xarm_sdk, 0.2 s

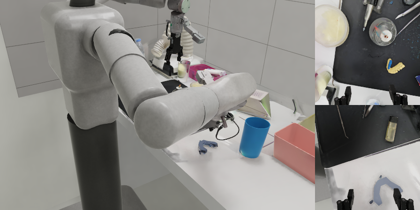R 287 -252 95, 14 58 -81, 96 -27 -3, 70. L 467 190 171, -2 5 -100, -96 -27 1, 70. Camera -266 -888 638, 45 75 -48, 86 -51 0
right.set_servo_cartesian([286.9, -251.7, 95.1, -178.1, -36.3, 73.5])
right.set_gripper_position(850)
left.set_servo_cartesian([467.1, 189.5, 171.5, 179.6, 3.3, -74.2])
left.set_gripper_position(850)

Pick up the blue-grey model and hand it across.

right.set_servo_cartesian([294.4, -236.7, 90.1, -179.0, -35.1, 74.4])
left.set_servo_cartesian([467.3, 189.8, 171.6, 179.6, 3.4, -74.3])
